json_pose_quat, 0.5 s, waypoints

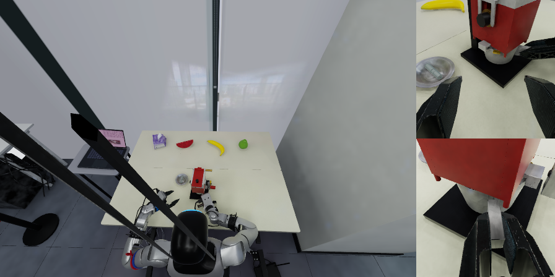R 313 -4 36, 85 39 -35, 42 -91 0, 10. L 283 155 108, 61 -74 -29, -77 -64 1, 59. Camera -76 -66 1005, 67 3 -74, 1 -100 -3
{"right": {"position": [0.313, -0.004, 0.036], "rotation": [0.122, -0.803, -0.178, -0.555], "gripper": 0.010}, "left": {"position": [0.283, 0.155, 0.108], "rotation": [0.257, 0.728, -0.337, 0.539], "gripper": 0.059}}

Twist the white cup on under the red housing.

{"right": {"position": [0.314, -0.004, 0.042], "rotation": [0.123, -0.802, -0.177, -0.557], "gripper": 0.000}, "left": {"rotation": [0.256, 0.726, -0.338, 0.541], "gripper": 0.060}}
